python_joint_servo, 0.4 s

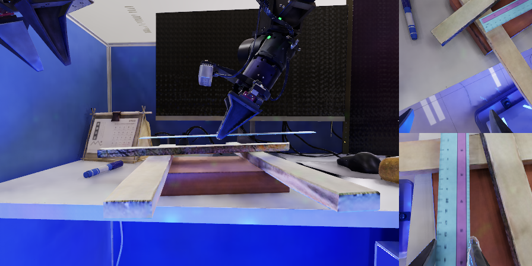R joints 21 118 101 -59 -31 -64, 394 -65 107, 0 56 -83, 100 -4 -3, 28. L joints -17 74 73 -57 6 11, 306 195 215, 43 -25 -87, -50 -87 0, 68. Camera -24 -12 125, 100 -2 -5, -2 -100 0
right.servo_j([0.360, 2.058, 1.761, -1.027, -0.544, -1.122])
right.gripper.move(0.028)
left.servo_j([-0.290, 1.299, 1.277, -1.000, 0.099, 0.193])
left.gripper.move(0.068)

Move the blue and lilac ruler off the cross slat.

right.servo_j([0.361, 2.048, 1.755, -1.022, -0.552, -1.127])
right.gripper.move(0.000)
